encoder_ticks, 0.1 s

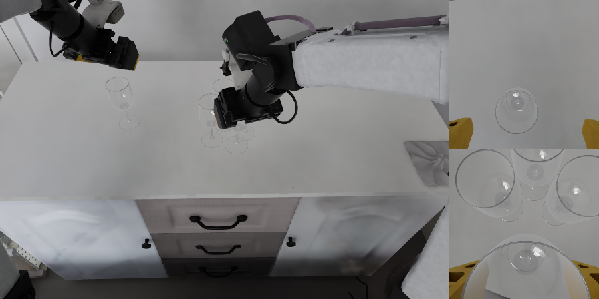R joints 33 103 74 -31 5 13, 378 -49 148, 46 20 -86, 34 -94 -4, 57. L joints -3 115 101 -48 12 13, 496 221 197, 46 -22 -86, -35 -94 6, 83. Camera -80 -5 602, 63 -2 -78, -2 -100 1
2428,3222,2893,1692,2109,2190,57,2014,3357,3201,1506,2183,2198,83

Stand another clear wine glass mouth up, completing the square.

2432,3244,2868,1716,2135,2194,51,2010,3368,3176,1530,2157,2223,84
